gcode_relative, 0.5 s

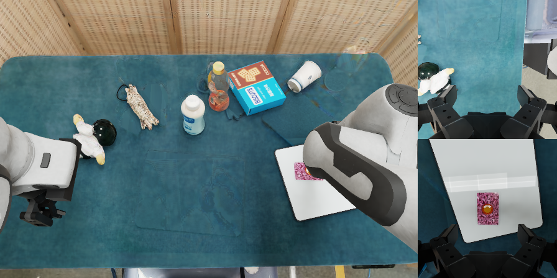R 441 -354 137, 0 0 -100, -100 3 0, 85. L 329 244 304, -2 0 -100, -100 2 2, 85. Camera 218 -29 867, 36 -2 -93, -1 -100 2

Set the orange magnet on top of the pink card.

T1 G91 G1 X0.0 Y-0.1 Z-0.2
